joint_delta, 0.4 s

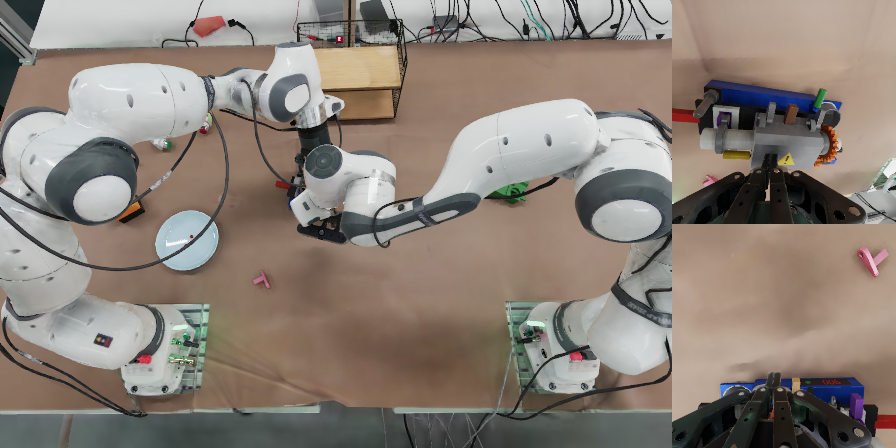R joints 32 35 37 -103 -30 128 -81, 277 55 115, 1 -1 -100, 26 97 -1, 1. L joints -19 30 -23 -101 -15 114 -31, 390 80 156, -45 -13 -88, 1 -99 15, 0. Camera -57 34 1055, 33 2 -94, -1 -100 -2

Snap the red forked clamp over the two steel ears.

R492504499506499499489499 L502500500492499504506500
